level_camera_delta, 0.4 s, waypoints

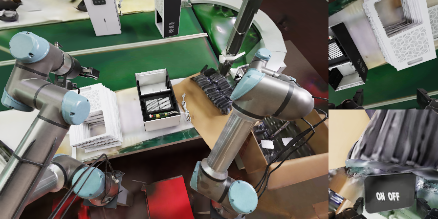R 526 983 723, 0 100 0, -70 0 72, 87. L -312 588 496, 5 89 46, -99 0 10, 88. Camera 1000, 1 87 50, 100 -1 0

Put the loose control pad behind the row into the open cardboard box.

R499511499500500500501
